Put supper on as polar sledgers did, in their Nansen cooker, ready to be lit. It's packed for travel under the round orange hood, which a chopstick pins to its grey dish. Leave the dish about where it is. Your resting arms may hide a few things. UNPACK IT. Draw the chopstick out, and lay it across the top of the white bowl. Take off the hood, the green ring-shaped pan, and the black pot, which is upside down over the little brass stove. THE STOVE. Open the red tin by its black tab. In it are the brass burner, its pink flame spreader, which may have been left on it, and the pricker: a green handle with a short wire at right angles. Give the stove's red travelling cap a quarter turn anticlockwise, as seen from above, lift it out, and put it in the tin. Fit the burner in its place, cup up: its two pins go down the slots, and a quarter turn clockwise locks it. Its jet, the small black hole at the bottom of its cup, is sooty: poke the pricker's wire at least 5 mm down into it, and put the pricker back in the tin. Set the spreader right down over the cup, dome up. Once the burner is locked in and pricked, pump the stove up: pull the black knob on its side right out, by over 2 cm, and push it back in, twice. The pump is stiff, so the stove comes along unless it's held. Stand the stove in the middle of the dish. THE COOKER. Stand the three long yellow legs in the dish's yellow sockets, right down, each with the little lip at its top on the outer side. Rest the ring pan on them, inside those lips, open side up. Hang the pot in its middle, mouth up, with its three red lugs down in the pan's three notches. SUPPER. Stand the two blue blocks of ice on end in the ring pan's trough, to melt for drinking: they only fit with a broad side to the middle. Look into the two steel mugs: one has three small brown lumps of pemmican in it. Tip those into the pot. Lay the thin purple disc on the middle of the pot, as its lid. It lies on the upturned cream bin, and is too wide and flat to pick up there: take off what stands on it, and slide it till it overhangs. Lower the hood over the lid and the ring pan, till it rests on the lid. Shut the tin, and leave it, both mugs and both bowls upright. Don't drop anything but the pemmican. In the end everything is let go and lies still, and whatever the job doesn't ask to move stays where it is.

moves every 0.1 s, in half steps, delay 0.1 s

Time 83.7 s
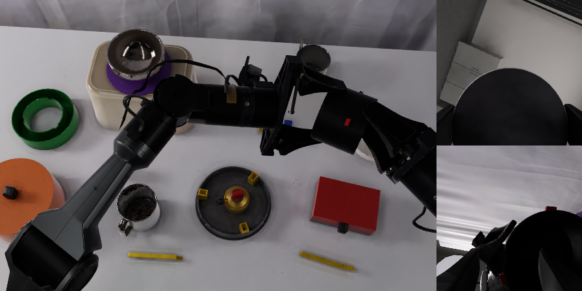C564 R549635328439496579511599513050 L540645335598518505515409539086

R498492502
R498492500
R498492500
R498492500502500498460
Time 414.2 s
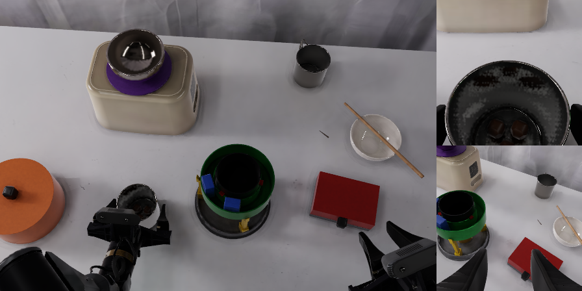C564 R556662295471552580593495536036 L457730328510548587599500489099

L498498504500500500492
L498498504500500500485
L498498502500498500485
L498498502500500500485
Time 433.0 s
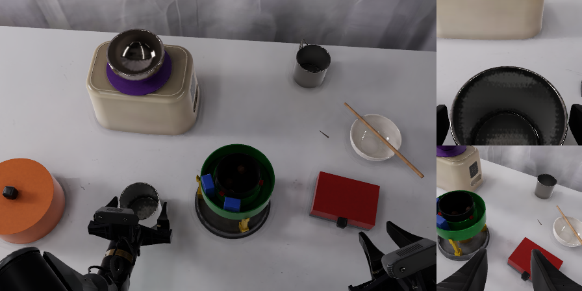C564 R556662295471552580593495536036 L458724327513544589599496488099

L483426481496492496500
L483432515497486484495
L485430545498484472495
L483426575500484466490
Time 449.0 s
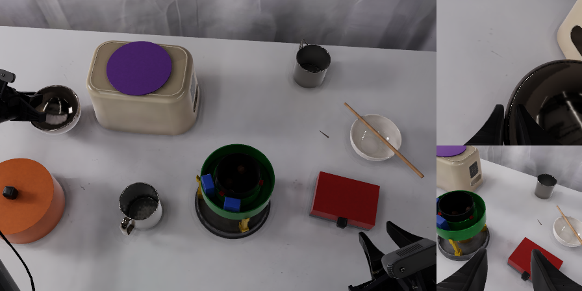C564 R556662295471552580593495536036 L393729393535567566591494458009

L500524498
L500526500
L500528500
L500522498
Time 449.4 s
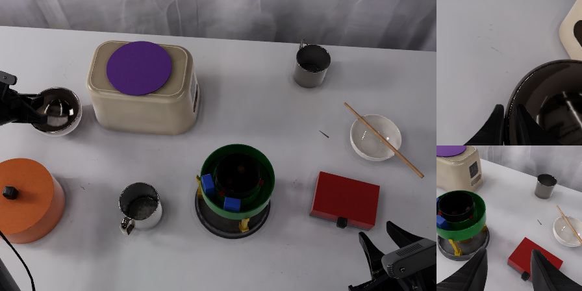C564 R556662295471552580593495536036 L392731393535567566591494459009

L502516498
L502514498
L502514498
L502514498496500500532
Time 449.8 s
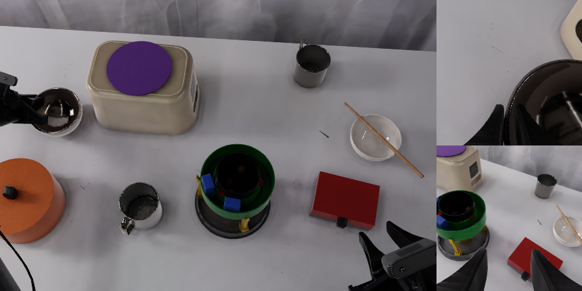C564 R556662295471552580593495536036 L392731393535566567591494459009

L502514498496500500532
L502514498496500500523
L502514498
L502514498
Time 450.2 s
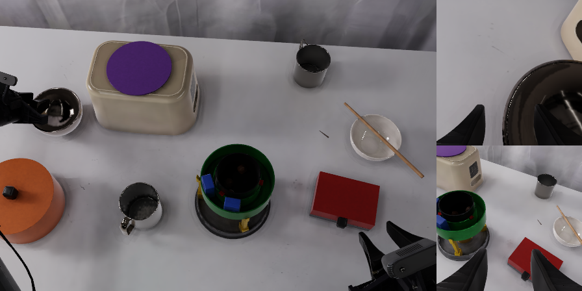C564 R556662295471552580593495536036 L392731393535566567591493460040

L502514498
L502514498
L502512498
L502508498
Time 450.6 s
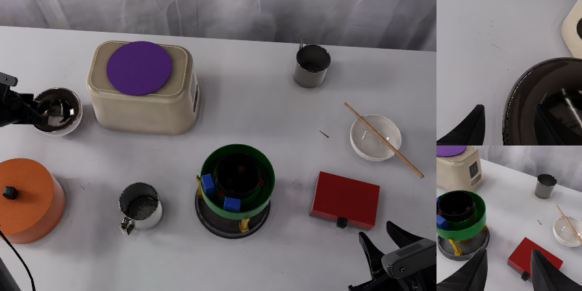C564 R556662295471552580593495536036 L392733393535567566591493459040

hold
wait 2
L502462500
L504424500
L533392512500500504507
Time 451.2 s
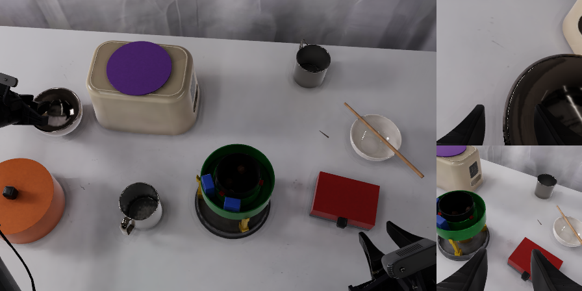C564 R556662295471552580593495536036 L392731393534568565592493460040

L564376522501502508507
L594386532499500508512
L613398534495498508509
L602422531496496506513
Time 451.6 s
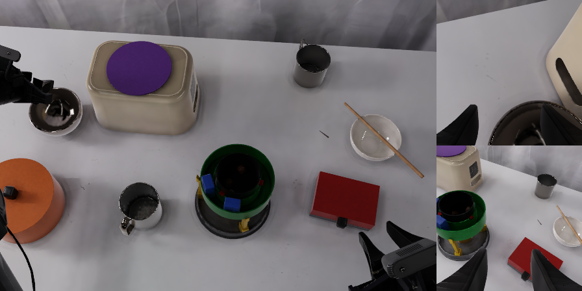C564 R556662295471552580593495536036 L403712398529570565592498461055

L586438526496492504509
L576448523498492504505
L549460517498492502500
L549460519502492502510
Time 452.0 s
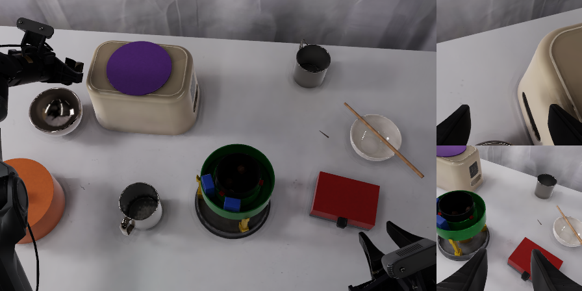C564 R556662295471552580593495536036 L417705403525572564593499464064

L560458522504490502509
L568458525504488502505
L558464520504492502500
L556468524506490502510
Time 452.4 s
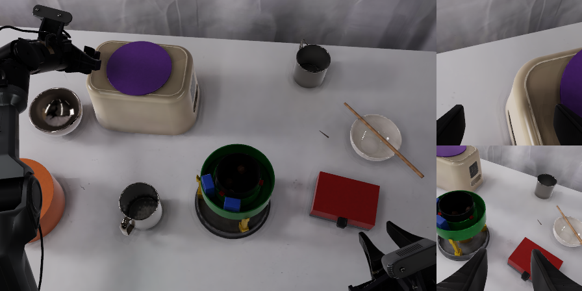C564 R556662295471552580593495536036 L428699406521572566595501468073

L560474528506486500510
L566476532508482499505
L554480526506488500500
L558484526508488497511
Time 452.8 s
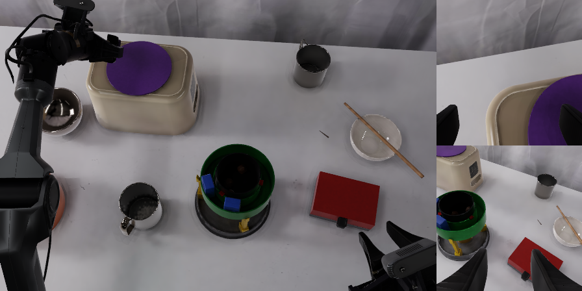C564 R556662295471552580593495536036 L438696410516570569597502475083

L560488528510486497511
L558494528508484495505
L556492528510486495500
L537492517508492497500
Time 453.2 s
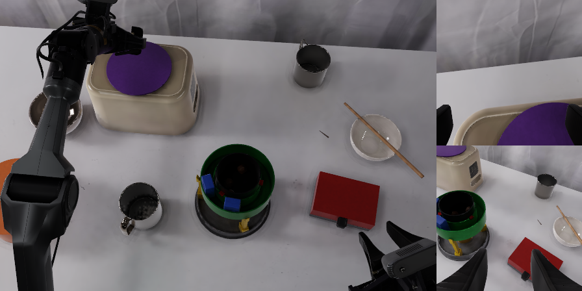C564 R556662295471552580593495536036 L447695415512568573599501483093

L525498514506492498507
L523502514506494498507
L521504515508494497500
L519504513508494499500
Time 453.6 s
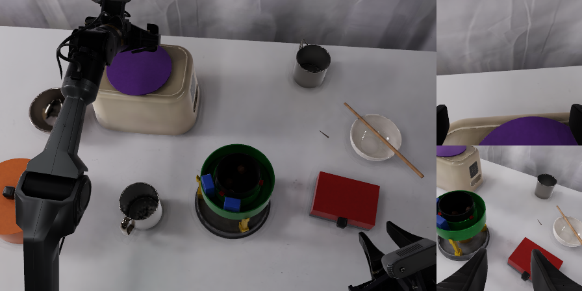C564 R556662295471552580593495536036 L451696416510567574599500487099

L521502513506496500500
L519504511504496500500
L517504509504496498500
L515502507
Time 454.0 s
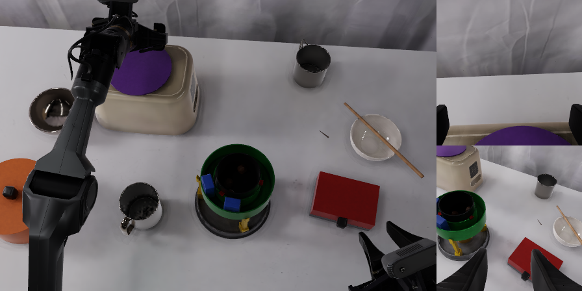C564 R556662295471552580593495536036 L454698418508565575599500489099

L513500507
L509496507
L504494504
L502494502
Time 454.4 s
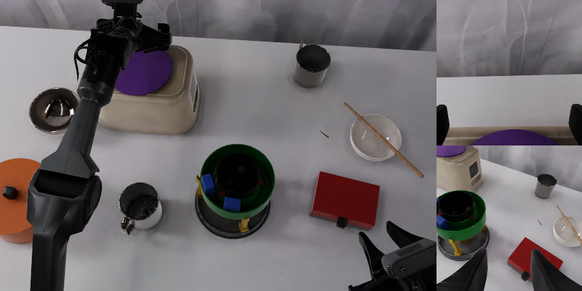C564 R556662295471552580593495536036 L455699419508565576600499490099

L502494502
L502494502
L502494502
L502494502
L502496500
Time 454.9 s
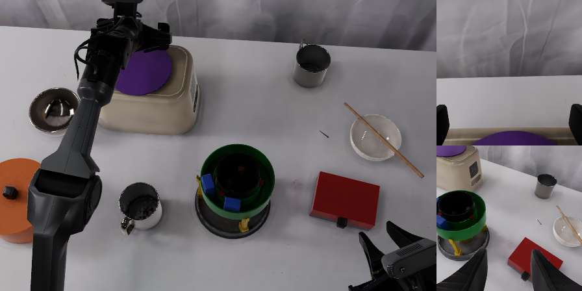C564 R556662295471552580593495536036 L455698419508564576600499490099

L502496500
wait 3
L502496500
hold
hold
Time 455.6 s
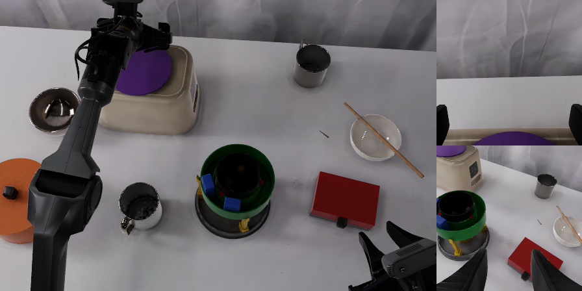C564 R556662295471552580593495536036 L456698419508564576600499490099

hold
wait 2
L502520496
L503544492
L504556496
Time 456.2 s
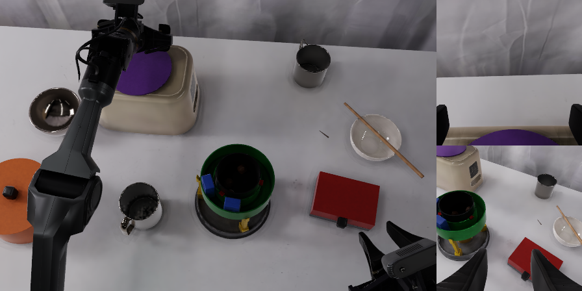C564 R556662295471552580593495536036 L456702418508565576600500490099

L504554500
L502528504
L500506502
L500506498
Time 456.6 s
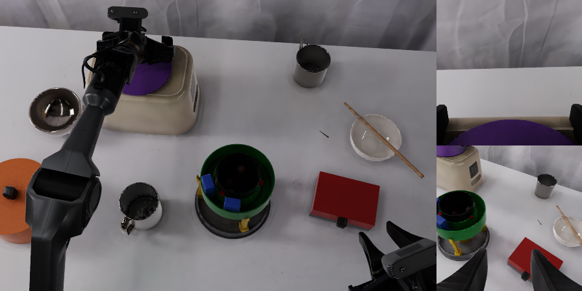C564 R556662295471552580593495536036 L456708418508563577600500490099

L500506498
L499506488
L499508480
L498508470
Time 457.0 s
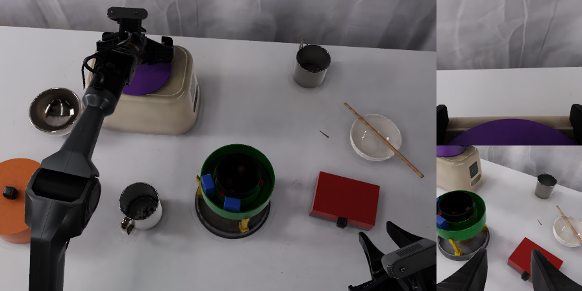C564 R556662295471552580593495536036 L456707417508563577600500490099

L498510464
L495512458
L495514456
L497512456
